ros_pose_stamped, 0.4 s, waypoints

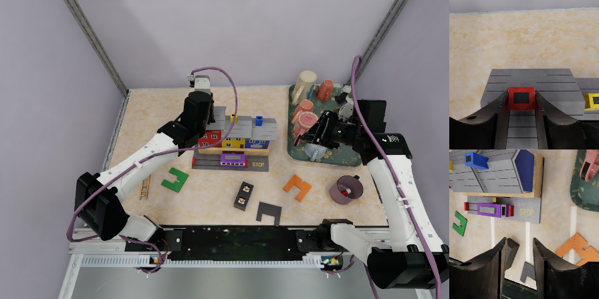R 283 -227 248, 66 40 -64, -1 -84 -54, 28. L 411 112 253, 93 -6 -36, -5 -100 2, 24. Camera -110 21 863, 50 3 -87, 0 -100 -3
right_pose: {position: {x: 0.2835, y: -0.2272, z: 0.2482}, orientation: {x: -0.899, y: 0.102, z: -0.336, w: 0.262}}
right_gripper: {position: 0.0282}
left_pose: {position: {x: 0.4114, y: 0.1122, z: 0.2526}, orientation: {x: 0.823, y: -0.017, z: 0.567, w: 0.023}}
left_gripper: {position: 0.0240}

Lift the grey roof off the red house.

right_gripper: {position: 0.0279}
left_pose: {position: {x: 0.4034, y: 0.1186, z: 0.3425}, orientation: {x: 0.772, y: 0.016, z: 0.632, w: 0.064}}
left_gripper: {position: 0.0000}
